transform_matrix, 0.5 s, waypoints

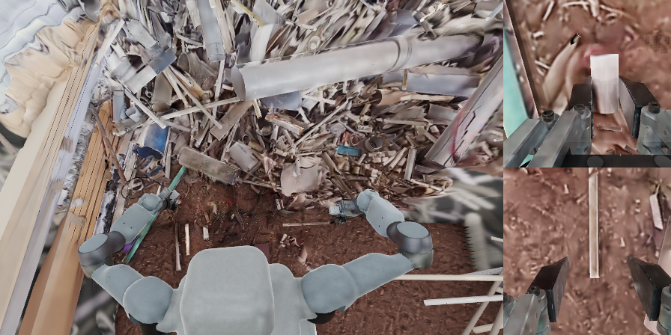R 338 -461 115, 1 34 -94, 100 -3 0, 50. L 504 354 52, 27 -16 -95, -68 -73 -7, 20. Camera 33 -49 1522, 41 -2 -91, -8 -100 -1
right matrix: 0.029 1.000 0.009 0.338 0.939 -0.031 0.343 -0.461 0.344 -0.001 -0.939 0.115; gripper: 0.050
left matrix: 0.677 -0.684 0.271 0.504 -0.670 -0.725 -0.158 0.354 0.304 -0.075 -0.950 0.052; gripper: 0.020

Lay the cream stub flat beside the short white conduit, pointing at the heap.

right matrix: 0.030 0.999 0.010 0.339 0.939 -0.032 0.342 -0.461 0.343 -0.001 -0.939 0.115
left matrix: 0.799 -0.528 0.287 0.477 -0.515 -0.848 -0.125 0.286 0.310 -0.048 -0.950 0.086; gripper: 0.000
